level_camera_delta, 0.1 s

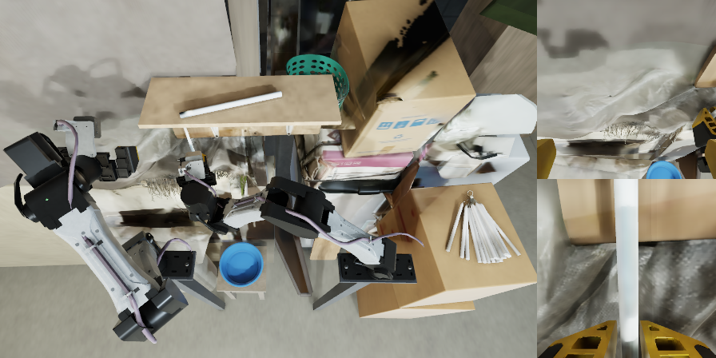R -218 755 466, -19 0 98, 98 3 19, 13. L -369 584 375, 0 57 82, 100 -1 1, 94. Camera 1461, 0 89 46, 100 1 0

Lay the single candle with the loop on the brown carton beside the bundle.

R500502501500499499489 L500500500500500500500
